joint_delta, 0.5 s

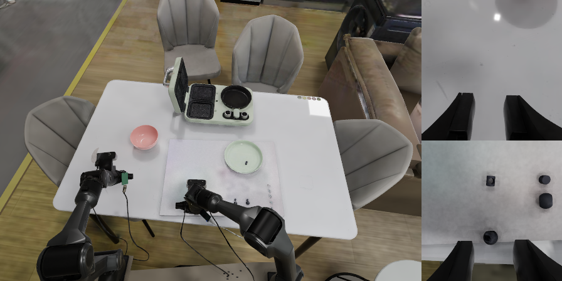R joints 55 113 -78 -7 55 57, 224 26 47, 10 1 -100, 6 -100 0, 31. L joints 10 73 -43 -5 36 6, 292 347 143, 47 9 -88, 17 -98 -1, 23. Camera -99 -29 1029, 56 3 -83, 9 -100 3

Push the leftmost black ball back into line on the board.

R505527504495474506501 L500500500500500500499
